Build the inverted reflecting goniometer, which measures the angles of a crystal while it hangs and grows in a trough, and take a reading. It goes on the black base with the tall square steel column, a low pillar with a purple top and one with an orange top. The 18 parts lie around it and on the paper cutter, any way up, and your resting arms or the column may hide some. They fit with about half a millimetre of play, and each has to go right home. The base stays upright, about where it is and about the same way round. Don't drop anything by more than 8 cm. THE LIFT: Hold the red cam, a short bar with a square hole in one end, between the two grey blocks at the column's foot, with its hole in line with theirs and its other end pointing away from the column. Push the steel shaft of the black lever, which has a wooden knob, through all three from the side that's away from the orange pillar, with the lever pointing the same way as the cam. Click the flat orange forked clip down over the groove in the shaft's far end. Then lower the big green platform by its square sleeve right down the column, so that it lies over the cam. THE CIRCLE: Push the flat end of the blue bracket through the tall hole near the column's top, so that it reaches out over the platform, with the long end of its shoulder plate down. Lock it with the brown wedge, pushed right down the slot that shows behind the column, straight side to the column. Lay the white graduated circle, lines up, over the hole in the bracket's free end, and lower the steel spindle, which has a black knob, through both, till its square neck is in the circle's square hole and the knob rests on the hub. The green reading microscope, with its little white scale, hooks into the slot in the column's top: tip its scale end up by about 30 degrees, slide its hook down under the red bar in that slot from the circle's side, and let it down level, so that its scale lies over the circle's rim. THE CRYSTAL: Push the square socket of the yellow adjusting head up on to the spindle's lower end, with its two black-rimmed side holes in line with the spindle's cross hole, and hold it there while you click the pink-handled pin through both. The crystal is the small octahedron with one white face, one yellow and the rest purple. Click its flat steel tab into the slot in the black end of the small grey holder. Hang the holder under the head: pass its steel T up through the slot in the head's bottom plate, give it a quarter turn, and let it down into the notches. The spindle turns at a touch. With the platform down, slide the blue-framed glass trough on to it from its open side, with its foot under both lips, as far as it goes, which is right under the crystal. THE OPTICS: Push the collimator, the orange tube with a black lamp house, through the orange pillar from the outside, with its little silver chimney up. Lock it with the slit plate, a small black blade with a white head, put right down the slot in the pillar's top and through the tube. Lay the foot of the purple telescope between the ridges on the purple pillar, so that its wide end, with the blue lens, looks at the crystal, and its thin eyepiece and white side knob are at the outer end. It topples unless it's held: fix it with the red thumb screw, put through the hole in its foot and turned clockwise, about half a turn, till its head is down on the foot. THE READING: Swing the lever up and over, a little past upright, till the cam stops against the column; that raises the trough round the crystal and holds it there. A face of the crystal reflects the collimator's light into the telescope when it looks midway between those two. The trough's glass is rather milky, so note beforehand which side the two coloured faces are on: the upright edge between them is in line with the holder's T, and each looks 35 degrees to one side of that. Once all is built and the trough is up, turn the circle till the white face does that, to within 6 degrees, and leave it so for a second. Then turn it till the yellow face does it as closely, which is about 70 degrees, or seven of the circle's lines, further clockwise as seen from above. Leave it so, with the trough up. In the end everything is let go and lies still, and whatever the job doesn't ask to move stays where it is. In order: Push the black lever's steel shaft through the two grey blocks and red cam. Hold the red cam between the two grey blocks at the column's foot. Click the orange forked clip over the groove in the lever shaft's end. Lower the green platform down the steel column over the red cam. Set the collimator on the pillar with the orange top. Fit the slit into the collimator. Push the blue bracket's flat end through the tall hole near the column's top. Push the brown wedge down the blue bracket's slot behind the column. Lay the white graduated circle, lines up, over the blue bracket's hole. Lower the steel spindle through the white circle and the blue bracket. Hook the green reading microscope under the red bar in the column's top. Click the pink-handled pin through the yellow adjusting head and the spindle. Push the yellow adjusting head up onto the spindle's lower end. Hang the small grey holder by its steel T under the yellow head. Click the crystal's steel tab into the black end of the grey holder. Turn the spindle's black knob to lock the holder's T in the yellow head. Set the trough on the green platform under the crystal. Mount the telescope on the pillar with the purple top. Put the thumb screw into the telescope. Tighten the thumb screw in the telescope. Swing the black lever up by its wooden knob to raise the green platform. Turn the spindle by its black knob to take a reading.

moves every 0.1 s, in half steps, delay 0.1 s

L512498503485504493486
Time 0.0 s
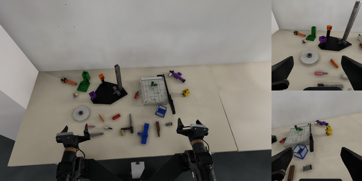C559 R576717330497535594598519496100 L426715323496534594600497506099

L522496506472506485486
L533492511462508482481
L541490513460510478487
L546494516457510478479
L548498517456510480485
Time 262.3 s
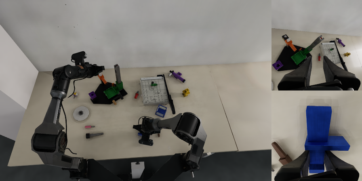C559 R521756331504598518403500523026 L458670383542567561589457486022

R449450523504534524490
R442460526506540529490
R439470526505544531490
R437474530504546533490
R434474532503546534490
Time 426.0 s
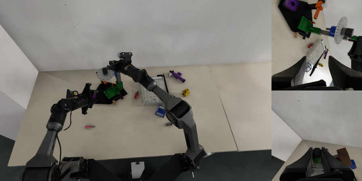C559 R469683405431532565570552549017 L452692358543563565523423559044

R514512511
R516514512
R516514512
R515514514
R515514514499502495490
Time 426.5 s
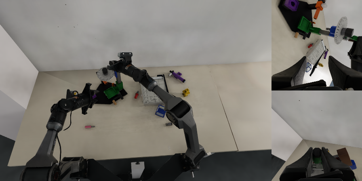C559 R469683405430532564569552550017 L452692358543563565523423559044

R515514514499502495490
R513514513
R513514513499502495490
R513514513
R513514513499502495490
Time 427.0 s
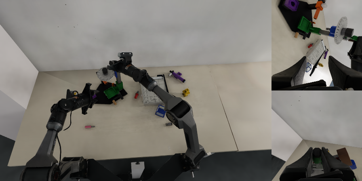C559 R469683405431532564570552549017 L452692358543563565523423559044

R514514511
R514514511
R513514513499502495490
R513514513
R514514511499500495490
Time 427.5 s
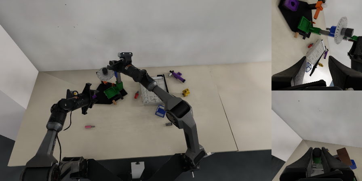C559 R469683406431532565570552549017 L452692358543563565523423559044

R514514511500500493490
R514514511500500493490
R511506509
R508500507
R504494505
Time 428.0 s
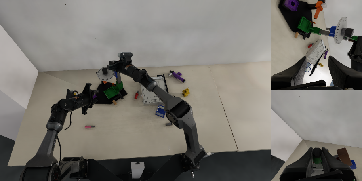C559 R469683406431532565570552549017 L452692358543563565523423559044

R501488503
R503490502
R507490504
R510492506
R512492507
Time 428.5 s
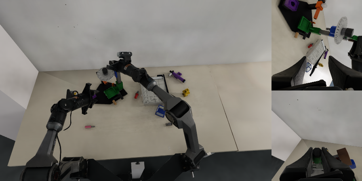C559 R469683406432534565571552548017 L452692358543563565523423559044

R510492506
R509492505
R507492504
R507492504
R507492504
R507492504
R507492504
